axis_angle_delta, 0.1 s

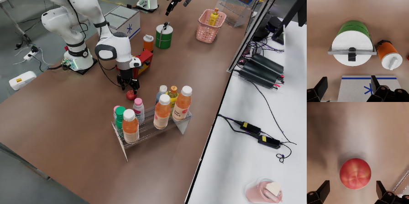R 460 -611 63, 17 -16 -97, 98 -1 18, 84. L 408 23 279, -37 1 -93, 4 -100 -3, 80. Camera 867 -1152 877, -24 54 -81, 88 47 5

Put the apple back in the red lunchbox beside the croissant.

right position: 0.8 0.2 -2.3; rotation: 0.91 -0.28 0.29 0.8; gripper: 8.4
left position: 0.0 0.0 0.0; rotation: -0.46 -0.88 0.13 0.1; gripper: 8.0
